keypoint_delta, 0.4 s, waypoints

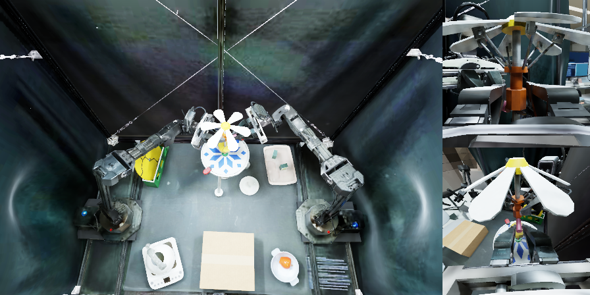R 64 878 473, -90 29 -32, -33 1 94, 12. L 22 855 459, 88 -32 -36, -38 0 -92, 24. Camera 1250, 1 90 43, 100 -1 0

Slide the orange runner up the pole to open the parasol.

R501501500494499511502499489 L502515501491503474514507532
